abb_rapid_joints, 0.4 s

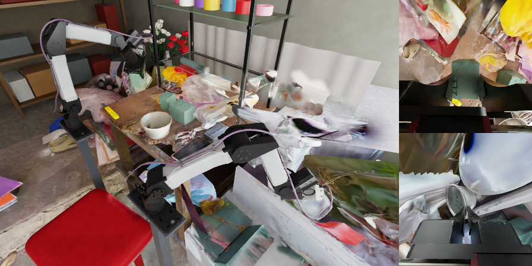R joints -37 153 90 15 -30 34, 494 -546 102, 76 6 -65, -54 -50 -68, 6. L joints -2 94 74 -37 -20 -27, 392 337 374, 53 31 -79, 51 -86 0, 52. Camera -214 -718 881, 57 55 -61, 70 -72 0
T_ROB_R: MoveAbsJ [-36.5,153.5,90.1,15.0,-29.9,33.6], vmax, fine, tool0;
T_ROB_R: g_MoveTo 6.1;
T_ROB_L: MoveAbsJ [-2.4,93.5,73.8,-37.2,-19.6,-26.7], vmax, fine, tool0;
T_ROB_L: g_MoveTo 51.5;

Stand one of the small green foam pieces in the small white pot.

T_ROB_R: MoveAbsJ [-37.1,153.2,89.5,15.9,-32.0,34.6], vmax, fine, tool0;
T_ROB_R: g_MoveTo 0.0;
T_ROB_L: MoveAbsJ [-3.1,92.9,73.6,-37.5,-18.5,-25.0], vmax, fine, tool0;
T_ROB_L: g_MoveTo 45.0;
